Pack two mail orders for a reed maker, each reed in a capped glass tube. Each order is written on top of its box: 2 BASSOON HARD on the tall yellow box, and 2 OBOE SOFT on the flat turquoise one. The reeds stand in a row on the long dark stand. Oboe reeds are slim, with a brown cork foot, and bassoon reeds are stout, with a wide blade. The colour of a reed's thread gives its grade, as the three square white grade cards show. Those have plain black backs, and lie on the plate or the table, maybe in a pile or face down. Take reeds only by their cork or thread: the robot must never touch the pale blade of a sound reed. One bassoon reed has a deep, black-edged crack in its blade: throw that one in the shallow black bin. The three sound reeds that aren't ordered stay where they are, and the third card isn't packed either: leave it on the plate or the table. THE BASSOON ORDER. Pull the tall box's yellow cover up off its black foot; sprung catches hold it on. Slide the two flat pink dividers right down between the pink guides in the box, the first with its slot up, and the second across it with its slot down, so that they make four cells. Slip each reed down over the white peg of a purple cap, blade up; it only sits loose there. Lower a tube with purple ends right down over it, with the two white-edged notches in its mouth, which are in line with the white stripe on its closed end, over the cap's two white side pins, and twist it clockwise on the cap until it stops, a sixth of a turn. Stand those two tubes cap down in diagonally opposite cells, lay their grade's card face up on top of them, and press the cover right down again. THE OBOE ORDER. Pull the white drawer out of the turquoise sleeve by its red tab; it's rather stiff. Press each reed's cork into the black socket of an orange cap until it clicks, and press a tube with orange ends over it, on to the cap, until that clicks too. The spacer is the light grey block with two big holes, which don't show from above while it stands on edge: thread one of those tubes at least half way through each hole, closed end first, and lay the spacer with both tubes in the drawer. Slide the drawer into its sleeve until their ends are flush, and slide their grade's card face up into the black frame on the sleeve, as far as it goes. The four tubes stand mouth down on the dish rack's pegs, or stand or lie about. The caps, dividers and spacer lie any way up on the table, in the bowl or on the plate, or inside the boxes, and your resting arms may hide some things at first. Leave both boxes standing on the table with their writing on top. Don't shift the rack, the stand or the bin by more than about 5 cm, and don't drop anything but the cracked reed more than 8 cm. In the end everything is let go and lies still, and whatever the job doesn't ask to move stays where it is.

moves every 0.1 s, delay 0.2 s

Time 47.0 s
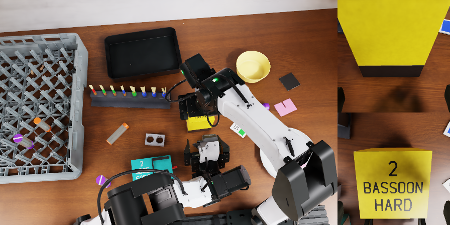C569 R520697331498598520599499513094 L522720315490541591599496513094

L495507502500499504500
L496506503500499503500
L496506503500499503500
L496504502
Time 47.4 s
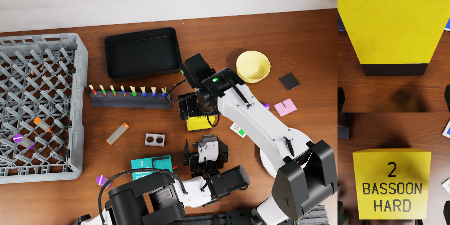C569 R520697331498598520599499514094 L521721315489541591599498513094

L498501502
hold
hold
hold
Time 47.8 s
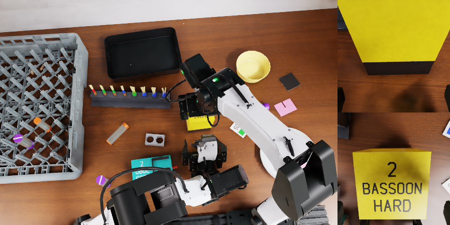C569 R520697331498598520599499514094 L520722315488541590599500514094

hold
hold
R499502501 L502498503
R499504501 L504498505
R500505501 L506497507501500498500
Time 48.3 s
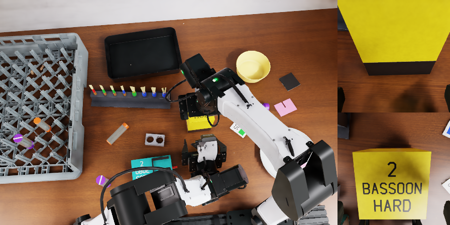C569 R520697331498598520599499514094 L520723316487541590599501514094

R500507501 L508494509502500497500
R499507501 L509493509502500497500
R500508501500499500500 L510494508
R500508501 L508496509
